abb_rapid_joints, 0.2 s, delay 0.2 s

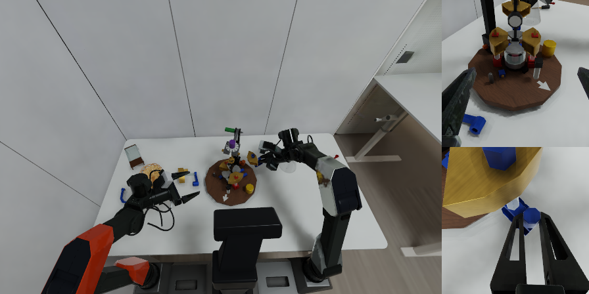R joints 12 113 -87 29 29 -51, 415 -164 101, 37 57 -73, 91 -37 17, 14. L joints -16 78 -31 -31 -46 13, 261 135 190, 44 -88 -19, -89 -45 1, 91. Camera -75 21 831, 62 0 -79, -3 -100 -2
T_ROB_R: MoveAbsJ [12.1,112.7,-86.8,28.6,29.0,-51.1], vmax, fine, tool0;
T_ROB_R: g_MoveTo 13.7;
T_ROB_L: MoveAbsJ [-16.1,77.5,-30.9,-31.2,-45.6,12.6], vmax, fine, tool0;
T_ROB_L: g_MoveTo 91.0;

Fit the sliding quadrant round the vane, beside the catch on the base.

T_ROB_R: MoveAbsJ [11.5,115.0,-82.4,22.7,40.2,-47.1], vmax, fine, tool0;
T_ROB_R: g_MoveTo 0.0;
T_ROB_L: g_MoveTo 91.6;
